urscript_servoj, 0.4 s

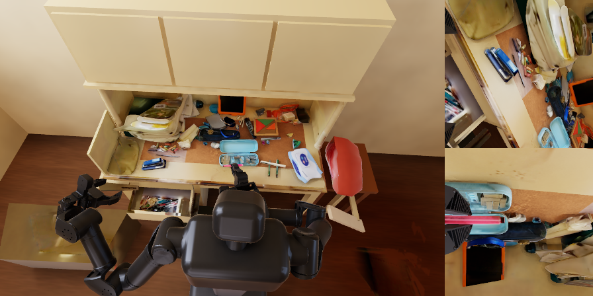R joints 139 -148 -93 -129 60 74 34, 464 11 92, 86 32 -38, 39 4 92, 11. L joints 25 35 74 -123 3 49 -97, 265 541 210, 70 -40 -59, -51 -86 -2, 94. Camera -194 37 1278, 54 3 -84, 6 -100 1
servoj([2.4244, -2.5876, -1.6284, -2.2492, 1.0483, 1.2965, 0.5854]) # right
rq_move(227) # right
servoj([0.4379, 0.6055, 1.2944, -2.1533, 0.0519, 0.8517, -1.6993]) # left
rq_move(0) # left

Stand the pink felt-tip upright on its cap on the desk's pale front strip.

servoj([2.9192, -2.7971, -2.0949, -2.1683, 0.6254, 0.9466, -0.0745]) # right
rq_move(254) # right
